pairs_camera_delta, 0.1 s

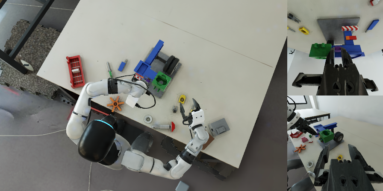R 201 32 1201, -29 -87 41, 96 -29 7, 57. L 11 -58 1289, 27 -22 94, -84 -52 12, 19. Camera 1398, 0 -23 -97

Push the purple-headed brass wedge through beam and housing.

R: position x=+0 y=+0 z=+0 rotation rx=+0.1 ry=-0.1 rz=+0.0 grip=+1 | L: position x=+1 y=-6 z=+2 rotation rx=+0.8 ry=-0.2 rz=+0.0 grip=-19
